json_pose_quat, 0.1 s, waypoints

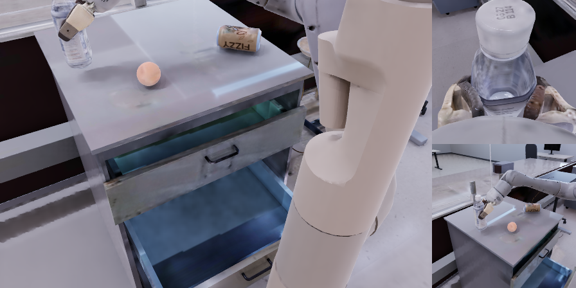R 631 284 131, 29 70 -65, 92 -38 0, 63. Camera -255 369 511, 65 -35 -68, -48 -88 0
{"arm": {"position": [0.631, 0.284, 0.131], "rotation": [0.233, -0.755, -0.504, -0.349], "gripper": 0.063}}

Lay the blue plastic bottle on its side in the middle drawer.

{"arm": {"position": [0.631, 0.285, 0.145], "rotation": [0.238, -0.754, -0.502, -0.351], "gripper": 0.055}}
